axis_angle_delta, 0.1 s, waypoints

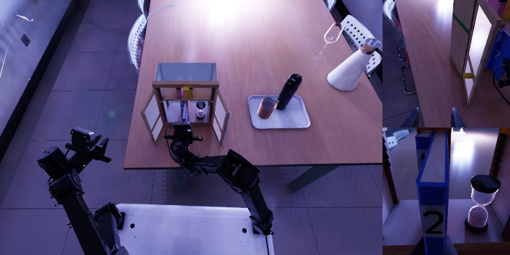R 407 24 125, 99 -4 -12, -4 -100 -1, 14. L 239 308 293, 89 -29 -34, -32 -95 -1, 27. Camera -100 -38 962, 51 3 -86, 3 -100 -2

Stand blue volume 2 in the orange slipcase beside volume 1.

right position: 0.9 0.1 0.4; rotation: 0.19 0.95 0.26 2.7; gripper: 0.0
left position: 0.0 0.0 0.0; rotation: -0.47 0.84 0.27 0.6; gripper: 2.8
